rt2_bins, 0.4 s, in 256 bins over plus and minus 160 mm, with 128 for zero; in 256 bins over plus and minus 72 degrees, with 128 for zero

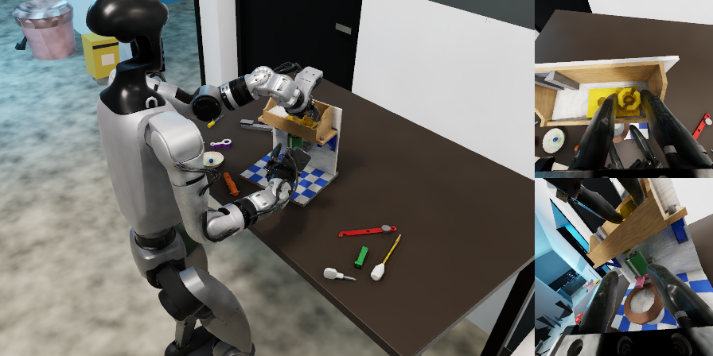R 330 -56 120, 74 67 8, 63 -64 -44, 40. L 400 -48 198, 67 21 -72, 29 -96 0, 28. Camera -293 -829 783, 47 65 -60, 81 -58 0

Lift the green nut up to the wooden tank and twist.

0 128 128 128 128 128 128 113 127 128 122 127 127 127 255
